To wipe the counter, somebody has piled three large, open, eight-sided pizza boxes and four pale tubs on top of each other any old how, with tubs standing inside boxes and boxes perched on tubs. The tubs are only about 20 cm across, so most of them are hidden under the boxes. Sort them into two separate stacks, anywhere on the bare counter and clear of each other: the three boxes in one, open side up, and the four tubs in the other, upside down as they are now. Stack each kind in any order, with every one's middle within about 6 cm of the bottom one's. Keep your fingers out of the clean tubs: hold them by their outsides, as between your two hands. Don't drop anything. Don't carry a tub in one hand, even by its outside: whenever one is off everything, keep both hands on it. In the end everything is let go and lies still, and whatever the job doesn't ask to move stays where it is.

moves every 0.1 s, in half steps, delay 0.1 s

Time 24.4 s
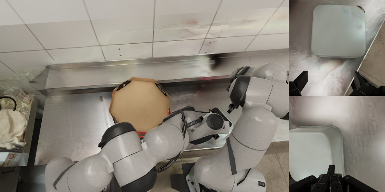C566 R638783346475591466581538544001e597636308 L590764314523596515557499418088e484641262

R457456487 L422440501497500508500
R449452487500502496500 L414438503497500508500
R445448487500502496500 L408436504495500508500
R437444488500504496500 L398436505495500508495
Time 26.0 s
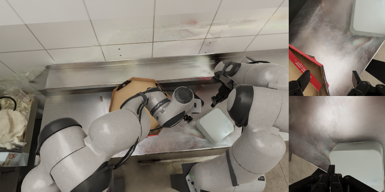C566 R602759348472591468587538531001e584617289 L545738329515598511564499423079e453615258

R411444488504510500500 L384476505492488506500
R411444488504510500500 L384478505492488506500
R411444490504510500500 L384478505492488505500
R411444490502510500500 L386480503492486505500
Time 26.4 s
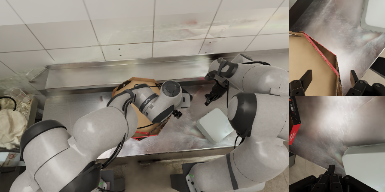C566 R590753349471591470589538527001e581613283 L531735333512599510569499428075e446612256

R413446490502510500500 L386480503492486505500
R413446490502510500500 L386482503492486505500
R415448489504510500500 L388482503492484505500
R415448487504510500500 L388482505492484505495
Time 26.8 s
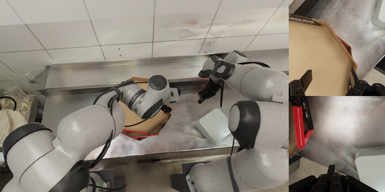C566 R578746350469591471590538523001e579610276 L516734337510599509574499433075e440610255

R415448487504510500500 L390482505492482503495
R415448487504510500500 L390482505492482503494
R417448487502510498500 L390482503492482503500
R417450487502510498500 L392484503492482503500
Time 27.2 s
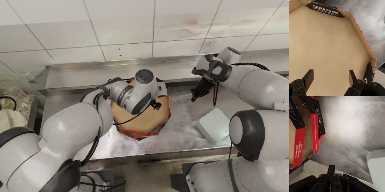C566 R566739350468591473591538519001e577608271 L502732341508599508580498440070e435608253

R417450487502510500500 L392484503492480503500
R417452487502510500500 L394484503492480503500
R419452487502510500500 L394484503492478503500
R421452489502512500500 L394482505492478503500
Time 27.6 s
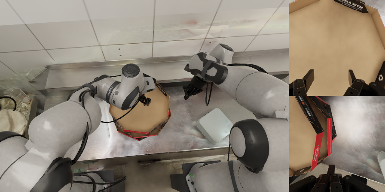C566 R554733351467591475592538514001e576607266 L488731345507600506586497449069e430607252

R421452489504512500500 L394482505492478505500
R421450491504510500500 L396482505492476505495
R419450491502510498500 L396484505494476504495
R419450493502510498500 L396484505494474504494
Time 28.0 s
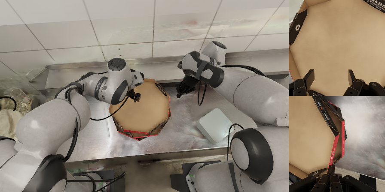C566 R542726351465591477592538509001e575606262 L474729349506600504591496459066e427607251

R422450495502510500500 L396484505494472504500
R444464496502508500500 L422486497494478504500
R452466495502506500500 L430486496494480504500
R456470495502506500500 L438486496494480504500
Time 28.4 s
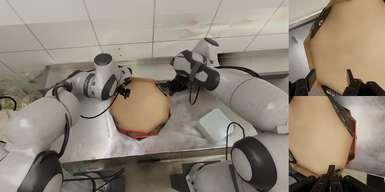C566 R532720351465591479593537506001e574606259 L461728353506600502595495470062e424606250

R456470495502506500500 L440486496494480504500
R464474494 L450486495496484504500
R468478494502504500500 L454486497496486504500
R474480496 L460486495496486504500
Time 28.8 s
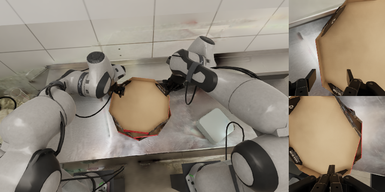C566 R527717351464591480593537503001e574606258 L455728354506600502597495476062e423606250

R476482496500504500500 L464486494494486504500
R478482495 L466486494494488504500
R478482493 L468486494496488504500
R478484493502502500500 L468488494496490504500
